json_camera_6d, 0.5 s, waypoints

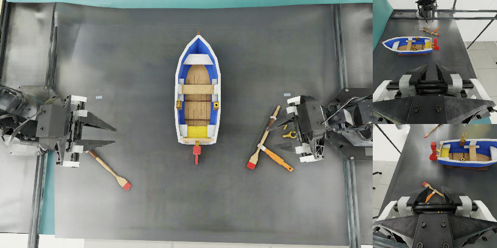R 217 34 713, -71 26 66, -12 -96 26, 37. L -176 26 650, 86 13 49, -5 98 -18, 22. Camera 816, -3 -18 -98
{"right": {"position": [0.217, 0.034, 0.713], "rotation": [-0.697, -0.102, -0.710, -0.120, -0.959, 0.255], "gripper": 0.037}, "left": {"position": [-0.176, 0.026, 0.650], "rotation": [0.506, -0.131, -0.853, -0.049, 0.982, -0.180], "gripper": 0.022}}

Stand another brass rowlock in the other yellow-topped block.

{"right": {"position": [0.305, 0.018, 0.744], "rotation": [-0.860, 0.058, -0.507, -0.179, -0.965, 0.193], "gripper": 0.037}, "left": {"position": [-0.176, 0.026, 0.650], "rotation": [0.506, -0.132, -0.852, -0.049, 0.982, -0.181], "gripper": 0.023}}
